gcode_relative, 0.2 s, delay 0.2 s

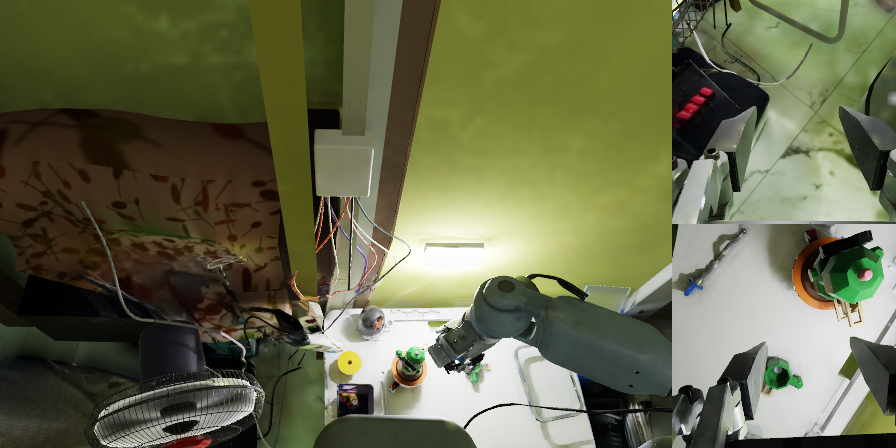R 343 -174 176, 1 13 -99, 83 55 8, 57. L 51 354 33, 52 -60 -61, -76 -66 1, 54. Camera 15 54 1300, 49 1 -87, 2 -100 0

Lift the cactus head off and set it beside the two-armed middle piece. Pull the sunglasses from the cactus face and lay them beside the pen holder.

T1 G91 G1 X5.5 Y22.8 Z1.1 A-0.4 B2.2 C5.8 S56.2
T2 G91 G1 X7.7 Y-26.2 Z6.4 A-1.5 B-1.1 C-0.4 S53.7
